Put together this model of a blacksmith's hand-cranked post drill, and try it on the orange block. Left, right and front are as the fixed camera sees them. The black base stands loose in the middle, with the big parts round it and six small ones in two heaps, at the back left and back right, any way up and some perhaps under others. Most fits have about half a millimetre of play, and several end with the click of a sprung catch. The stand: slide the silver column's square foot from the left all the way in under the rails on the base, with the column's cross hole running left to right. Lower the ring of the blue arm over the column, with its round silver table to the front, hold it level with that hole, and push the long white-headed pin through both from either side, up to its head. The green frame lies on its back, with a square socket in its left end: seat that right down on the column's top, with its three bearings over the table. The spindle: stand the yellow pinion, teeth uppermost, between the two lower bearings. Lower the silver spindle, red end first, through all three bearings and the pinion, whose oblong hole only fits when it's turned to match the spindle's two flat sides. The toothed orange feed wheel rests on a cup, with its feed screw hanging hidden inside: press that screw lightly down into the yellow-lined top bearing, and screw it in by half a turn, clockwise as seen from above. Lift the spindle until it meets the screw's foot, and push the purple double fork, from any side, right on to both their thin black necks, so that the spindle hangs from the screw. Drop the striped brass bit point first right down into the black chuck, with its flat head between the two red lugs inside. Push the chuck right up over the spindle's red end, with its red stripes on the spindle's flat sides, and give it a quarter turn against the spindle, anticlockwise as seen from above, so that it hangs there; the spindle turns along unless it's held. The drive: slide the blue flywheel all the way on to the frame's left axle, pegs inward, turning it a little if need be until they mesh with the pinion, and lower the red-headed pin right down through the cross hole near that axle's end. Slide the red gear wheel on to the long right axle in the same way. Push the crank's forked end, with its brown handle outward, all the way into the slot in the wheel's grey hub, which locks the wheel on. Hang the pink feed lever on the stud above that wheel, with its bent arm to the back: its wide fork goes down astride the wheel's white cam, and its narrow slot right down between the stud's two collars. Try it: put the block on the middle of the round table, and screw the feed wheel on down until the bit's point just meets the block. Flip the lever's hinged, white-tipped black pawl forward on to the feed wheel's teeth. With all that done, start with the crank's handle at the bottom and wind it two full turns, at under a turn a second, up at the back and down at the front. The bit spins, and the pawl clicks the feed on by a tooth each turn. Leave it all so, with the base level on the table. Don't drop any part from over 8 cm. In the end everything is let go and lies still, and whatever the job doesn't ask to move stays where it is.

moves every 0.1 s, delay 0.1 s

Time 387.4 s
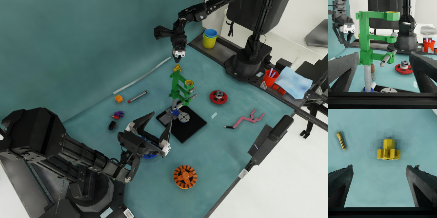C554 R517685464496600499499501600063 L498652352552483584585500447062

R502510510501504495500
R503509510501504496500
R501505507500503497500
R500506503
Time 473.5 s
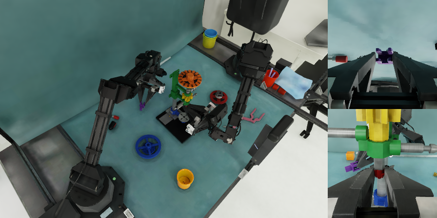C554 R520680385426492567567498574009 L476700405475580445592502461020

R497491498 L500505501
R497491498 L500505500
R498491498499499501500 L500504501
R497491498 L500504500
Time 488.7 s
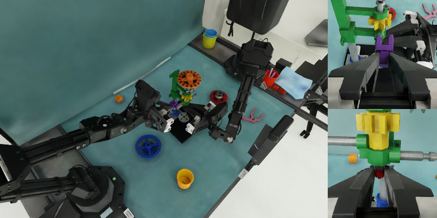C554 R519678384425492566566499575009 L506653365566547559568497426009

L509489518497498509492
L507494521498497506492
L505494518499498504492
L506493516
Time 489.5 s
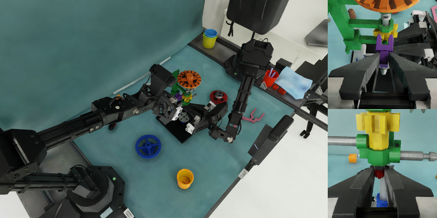C554 R519678384425492566566499575009 L510652372558557558570501428009

L510492509
L509491508502500498492
L507492506502500498492
L506492505502500498492
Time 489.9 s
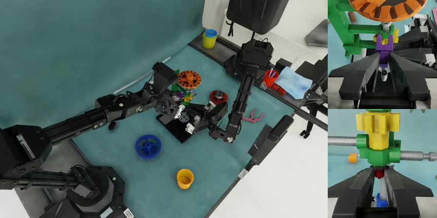C554 R519678384425492566566499575009 L512652374558557558570501429009

L505491504502500498492
L505491503
L505491503
L505492503
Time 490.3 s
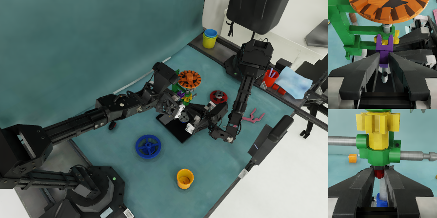C554 R519678384425492566566499575009 L512651374558557558570501429009

L504493502
L502497501
L501498500
hold
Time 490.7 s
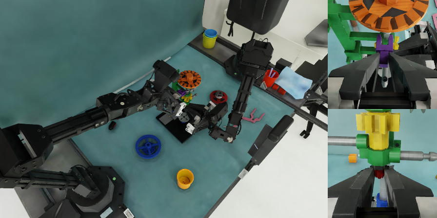C554 R519678384425492566566499575009 L513650375559555559570501429009

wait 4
L503500502
L506500503
L507499503
L505500502
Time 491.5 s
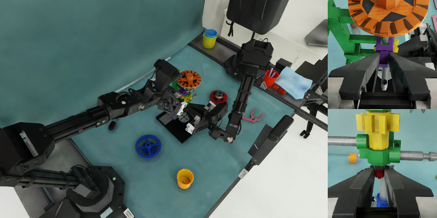C554 R519678384425492566566499575009 L514650376559555559570501429009

L502499501
hold
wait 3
L502500502
L504500503501500500492
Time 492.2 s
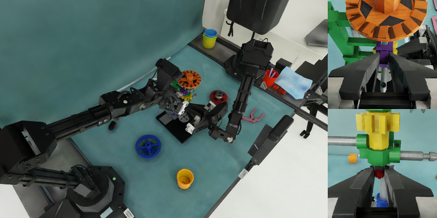C554 R519678384425492566566499575009 L515650376559555559570501429009

L505500504
L506500504
L504499503
L502500502
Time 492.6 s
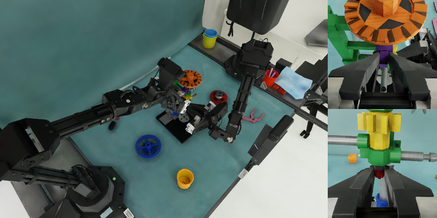C554 R519678384426492566567499575009 L516650378559555560570502429009

hold
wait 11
L497501497499500501492
L493503495499500502492
L491504494498500503492
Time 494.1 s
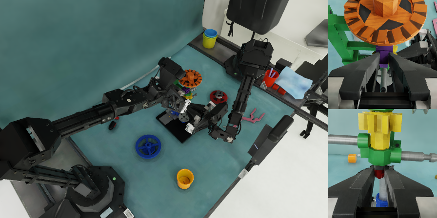C554 R519678384425492566566499575009 L516650378559555559570502429009

L489504493498499503492
L493502496
L498500499500500501492
L502499500
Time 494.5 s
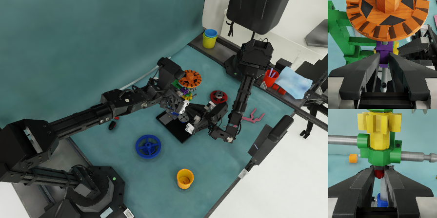C554 R519678384425491566566499575009 L515650377557557559571502429009

L502498501
hold
hold
hold
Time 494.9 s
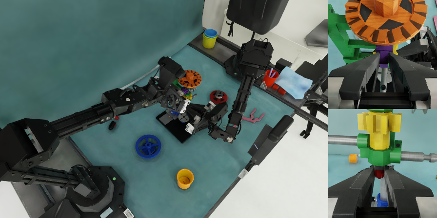C554 R519678384425491566566499575009 L515649377557557559571502429009

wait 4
L502500502
L504501504
L506501505
L503500504
L502499502
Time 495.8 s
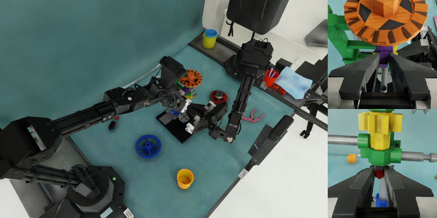C554 R519678384426492567567499574009 L516650378557558559570503429009

L500500500
hold
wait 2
L497502497500500501492
L494503494
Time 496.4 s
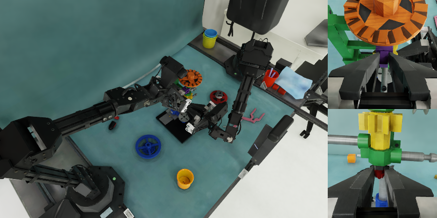C554 R519678384426492567567499574009 L516650378557558559570503429009

L493504492
L492504492499500501492
L498500497
L504496502500500499492
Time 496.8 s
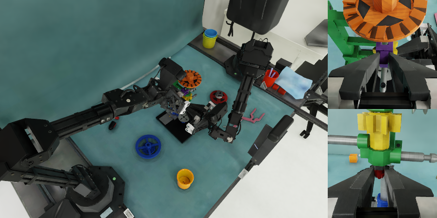C554 R519678384425492566566499575009 L515650376556559558570503429009

L504496503
L503497502
hold
hold
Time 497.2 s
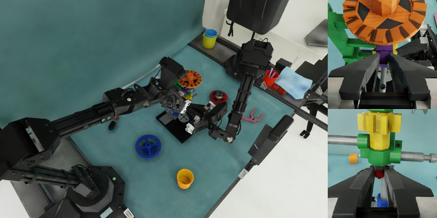C554 R519678384425491566566499575009 L516650377557558559570503429009

hold
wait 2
L498498497501500499492
L495495494502500498492
L497498496
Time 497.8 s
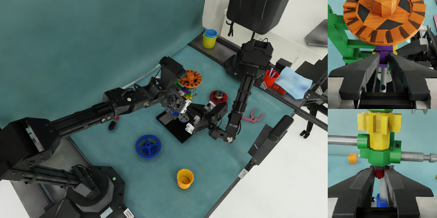C554 R519678384426491566566499575009 L516649377557557559570503429009

L499502499
L500506500499500501492
L500506499
L499504499
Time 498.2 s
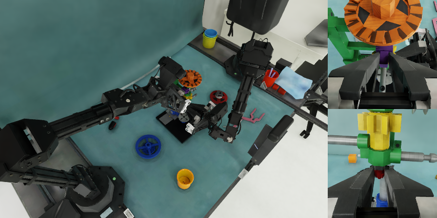C554 R519678384426492566567499575009 L516648377558556560570503429009

L500504499
L499504499
L499503499
L500503499
L499503499
hold
L499502500
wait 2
L501501502
L503502504
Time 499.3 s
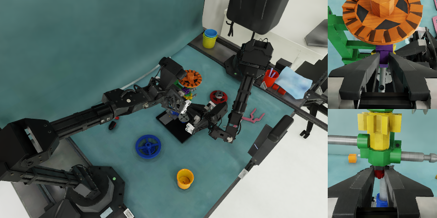C554 R519678384426492566566499575009 L516649377558556559570503429009

L504502505500500501492
L504500504
L502500504
L502500502
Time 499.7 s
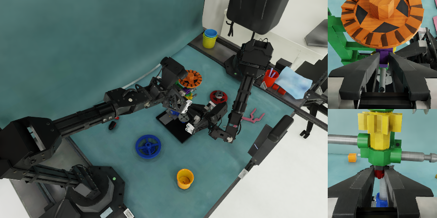C554 R519678384426492566567499575009 L517649377557557559570503429009

L501499502
hold
hold
hold
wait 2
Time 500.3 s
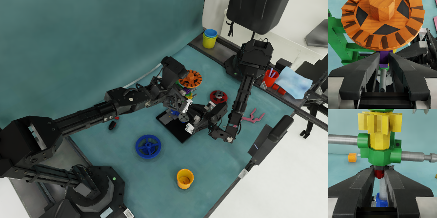C554 R519678384426492566567499575009 L517649378557557559570504429009

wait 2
L502502502
L504502504499499501492
L505502505
L507501505
L506501504501501501492
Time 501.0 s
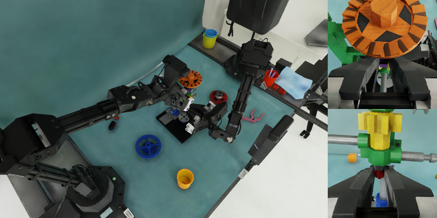C554 R519678384426492566567499575009 L519649380556557559571504429009

L504501502
L500500500500500500492
hold
L500500500
L499499499
L499499499
hold
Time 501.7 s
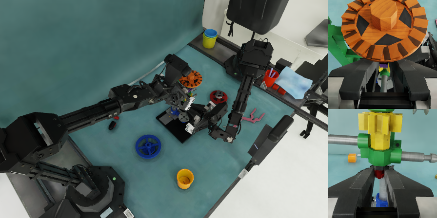C554 R519678384426492566567499575009 L519649380556558559571504429009

L499499499500500500514
L499500499500500500513
L499500499500500500509
R501502502
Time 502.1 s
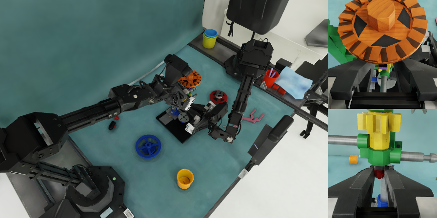C554 R519677384425491566566499575009 L519650380556558559571504429020

R501501502499501499516 L499498500
R501501501500501499516
R501501501500501499510
R501502501
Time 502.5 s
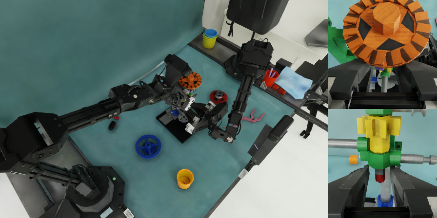C554 R519677384425491566566499575024 L519650380556558559570504429020

R501502501
hold
hold
hold
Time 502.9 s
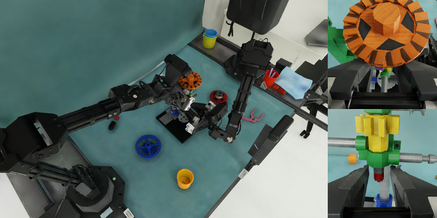C554 R519677384426491566567499575024 L519649380556558559570504429020

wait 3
R511502490
R522506481500499500500
R520507482
R515510489503493496500
R507511498504490493500
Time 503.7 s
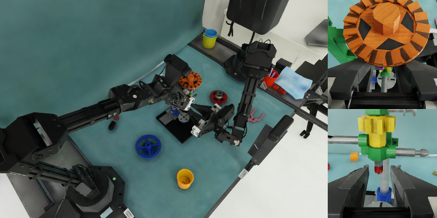C554 R524677380425492565565500576024 L519649380556558559570504429020

R504509504505488490500 L493499494
R504504505503488489500 L487498488499500501500
R508503505503488488500 L483493488499499502500
R508505506503488487500 L480491491499498502500
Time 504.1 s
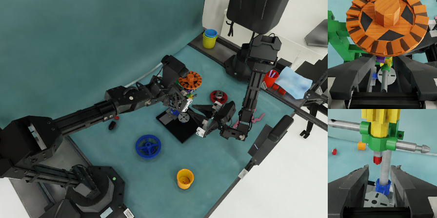C554 R526679381415500553553489584024 L515648377556558559571504429020

R509505508502489486510 L480486496499497502526
R509507510502489485510 L480483500499496502526
R510506513502490484506 L476493509497494506515
R511505513501490484500 L472501517496493508500
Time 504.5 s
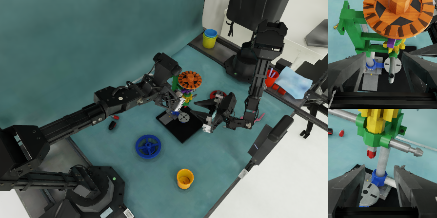C554 R529680384410515542539479590034 L508645376551562560573506432045

R510506517501491484500 L468508520494492510500
R508507520501493484500 L466511520493492510500
R509507522501494483500 L467514518492492510500
R510507524501494482500 L466517516492493510500
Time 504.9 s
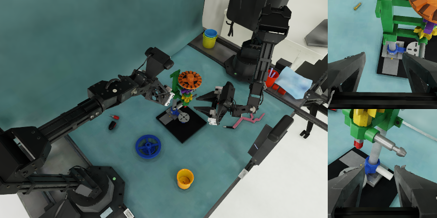C554 R532680389411533532524473593034 L495649382537572559578511438045

R506507519501496488500 L479511511494495506500
R506508522502497487500 L479514508493495506500
R508510526503496483500 L476518506492495507500
R506507523501497486500 L478516506493496506500
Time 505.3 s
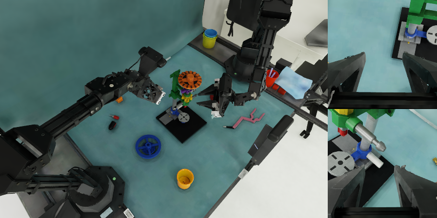C554 R535680395417548527513469594034 L486654384527579555580513442045

R506508526501498486500 L476520504491496506500
R508509531502497483500 L473526501489495507500
R506509526502498486500 L477523500490495505500
R505510531501499484500 L475524499490495505500
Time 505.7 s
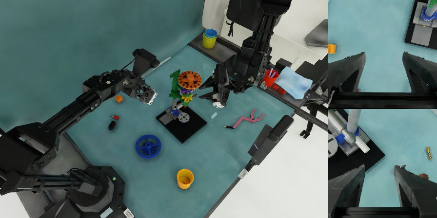C554 R537679402424560524504468595034 L479659385520584550582514444045

R506512537502498480500 L471527498488495506500
R503510529501500486500 L478521499490496505500
R501511531501502486500 L478522498490495505500
R502514536502501481500 L476525496488495505500
